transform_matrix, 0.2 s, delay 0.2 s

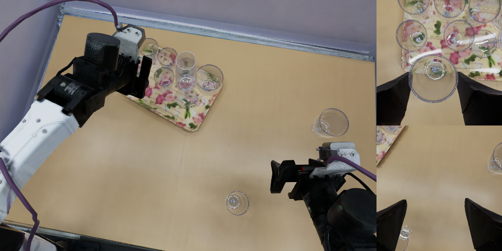R 324 -240 208, 84 17 -52, 20 -98 -1, 83. L 491 176 156, 68 -16 -72, -23 -97 0, 63. Camera 234 -11 757, 24 4 -97, 16 -99 0
right matrix: 0.509 0.197 0.838 0.324 0.094 -0.980 0.173 -0.240 0.855 -0.009 -0.518 0.208; gripper: 0.083
left matrix: 0.700 -0.234 0.675 0.491 -0.170 -0.972 -0.160 0.176 0.694 -0.003 -0.720 0.156; gripper: 0.063

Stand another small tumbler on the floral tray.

right matrix: 0.511 0.198 0.836 0.324 0.095 -0.980 0.174 -0.240 0.854 -0.009 -0.520 0.208
left matrix: 0.703 -0.241 0.669 0.501 -0.176 -0.971 -0.164 0.173 0.689 -0.003 -0.725 0.106; gripper: 0.045
